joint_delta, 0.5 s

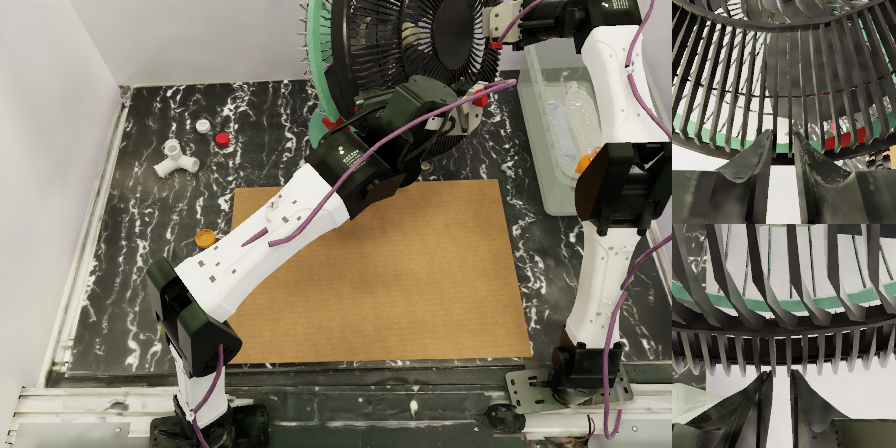R joints -7 127 135 -47 -41 -96, 594 -298 286, 67 56 -48, 57 2 82, 13. L joints -59 106 116 -38 -44 52, 366 -21 366, 93 -17 -33, -37 -24 -90, 13. Camera -171 63 942, 50 -1 -86, -11 -99 -5

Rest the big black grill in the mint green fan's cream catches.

R523519512514531524487 L532488450538512525487
